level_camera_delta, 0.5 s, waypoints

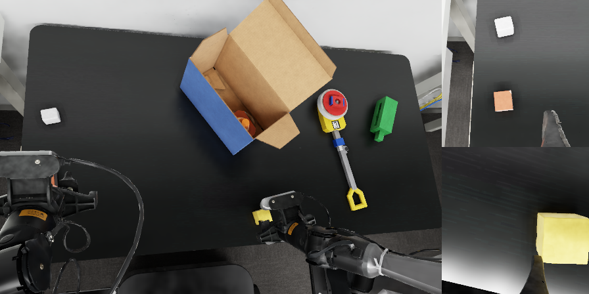R 336 786 24, -5 97 23, 95 -2 30, 58. L -131 581 80, -4 82 57, 100 0 7, 38. Camera 850, 24 94 25, 97 -25 0

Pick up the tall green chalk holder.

R483523510503500508501 L500500500500500500501
